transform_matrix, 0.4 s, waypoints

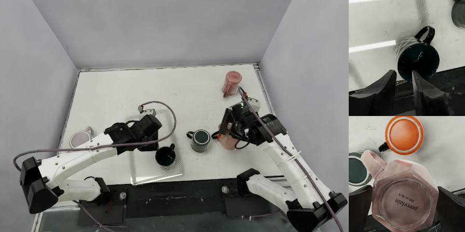R 188 -262 198, 52 -14 -84, -35 -94 -6, 82. L 170 71 158, 43 -24 -87, -9 -97 22, 22. Camera -139 -7 919, 51 -2 -86, -5 -100 -1
right matrix: 0.779 -0.345 0.523 0.188 -0.322 -0.937 -0.139 -0.262 0.538 -0.060 -0.841 0.198; gripper: 0.082
left matrix: 0.896 -0.091 0.434 0.170 0.015 -0.972 -0.235 0.071 0.444 0.217 -0.869 0.158; gripper: 0.022

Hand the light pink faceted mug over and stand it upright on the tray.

right matrix: 0.825 -0.392 0.406 0.215 -0.465 -0.881 0.093 -0.218 0.321 -0.266 -0.909 0.245; gripper: 0.041
left matrix: 0.903 -0.068 0.425 0.190 0.139 -0.888 -0.438 0.074 0.407 0.454 -0.792 0.173; gripper: 0.039
